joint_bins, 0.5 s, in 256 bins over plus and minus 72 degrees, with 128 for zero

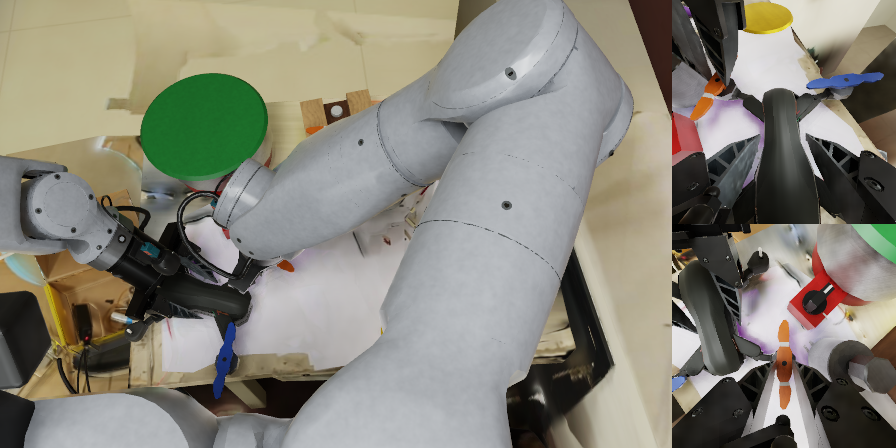R joints 2 -60 -46 -109 104 26 -27, 348 -60 51, 24 17 -96, 82 -56 10, 17. L joints 2 -64 55 -87 -52 -12 -27, 304 38 19, -22 -55 -81, -93 37 0, 56. Camera -19 -193 876, 44 3 -90, -8 -99 -7

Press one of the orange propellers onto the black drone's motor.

128 128 128 128 128 128 128 9 128 128 128 128 128 128 128 214
